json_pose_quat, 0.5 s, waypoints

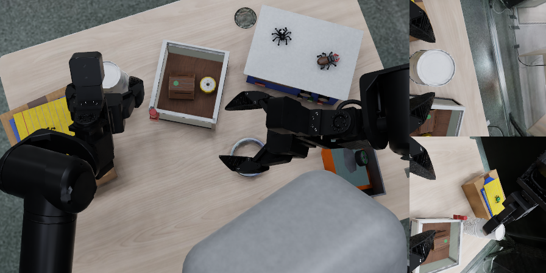R 310 -33 212, 32 69 -64, 91 -42 0, 81. L 483 135 156, 62 -17 -77, -26 -97 0, 79. Camera 157 50 1233, 15 -5 -99, -31 -95 0
{"right": {"position": [0.310, -0.033, 0.212], "rotation": [0.226, -0.765, -0.486, -0.356], "gripper": 0.081}, "left": {"position": [0.483, 0.135, 0.156], "rotation": [0.045, 0.932, -0.123, 0.338], "gripper": 0.079}}

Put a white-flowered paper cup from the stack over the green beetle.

{"right": {"rotation": [0.227, -0.765, -0.486, -0.355], "gripper": 0.082}, "left": {"position": [0.484, 0.134, 0.156], "rotation": [0.045, 0.933, -0.123, 0.336], "gripper": 0.066}}
